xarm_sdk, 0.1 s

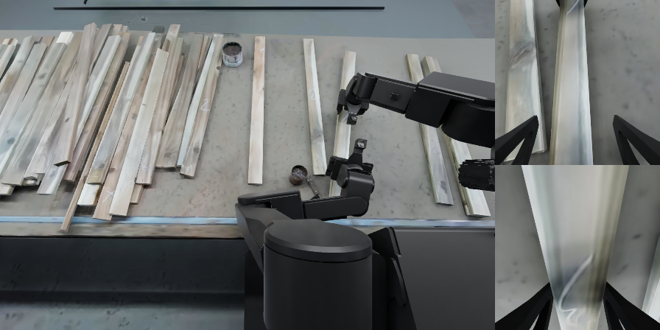R 589 -91 38, 12 -3 -99, 24 97 -1, 49. L 352 -39 64, 70 -20 -69, -25 -97 2, 80. Camera -3 277 752, 45 1 -89, 1 -100 -1
right.set_servo_cartesian([588.7, -91.4, 37.7, -179.7, 7.0, 166.3])
right.set_gripper_position(413)
left.set_servo_cartesian([352.0, -39.1, 63.9, 177.9, -46.5, -13.0])
left.set_gripper_position(677)

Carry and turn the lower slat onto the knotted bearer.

right.set_servo_cartesian([588.7, -91.4, 37.7, -179.6, 7.1, 166.3])
right.set_gripper_position(47)
left.set_servo_cartesian([355.3, -34.8, 46.3, 179.9, -45.6, -13.4])
left.set_gripper_position(691)
